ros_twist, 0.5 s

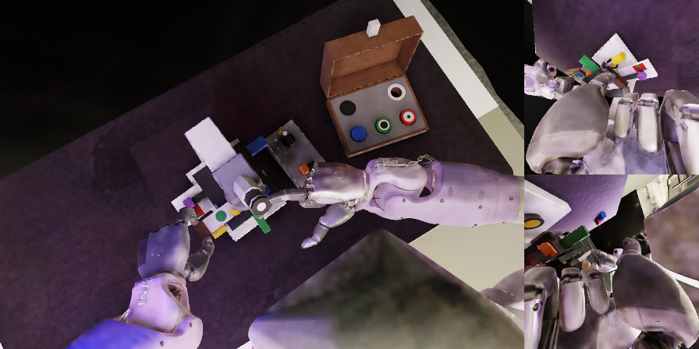R 279 -42 155, -8 86 -50, -96 -21 -20, 88, tips -68 -43 199, -68 -144 199, -28 -76 100, -9 -79 93, 10 -87 83. L 355 111 151, 6 -35 -94, 99 11 2, 27, tips -49 78 196, -49 115 197, -23 75 103, -3 77 97, 16 85 87. Camera 247 38 952, 17 -11 -98, -54 -84 0

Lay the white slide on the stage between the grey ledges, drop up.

right_twist: {linear: {x: 0.000, y: 0.000, z: 0.000}, angular: {x: 0.00, y: 0.00, z: 0.00}}
right_gripper: {position: 0.090}
right_thumb: {thumb_x: 0.000, thumb_y: 0.000, thumb_z: 0.000}
right_index: {index_x: 0.000, index_y: 0.000, index_z: 0.000}
right_middle: {middle_x: 0.000, middle_y: 0.000, middle_z: 0.000}
right_ring: {ring_x: 0.000, ring_y: 0.000, ring_z: 0.000}
right_little: {little_x: 0.000, little_y: 0.000, little_z: 0.000}
left_twist: {linear: {x: 0.017, y: -0.041, z: -0.001}, angular: {x: 0.00, y: 0.02, z: 0.00}}
left_gripper: {position: 0.015}
left_thumb: {thumb_x: 0.000, thumb_y: 0.000, thumb_z: 0.000}
left_index: {index_x: 0.000, index_y: 0.000, index_z: 0.000}
left_middle: {middle_x: 0.000, middle_y: 0.000, middle_z: 0.000}
left_ring: {ring_x: 0.000, ring_y: 0.000, ring_z: 0.000}
left_little: {little_x: 0.000, little_y: 0.000, little_z: 0.000}
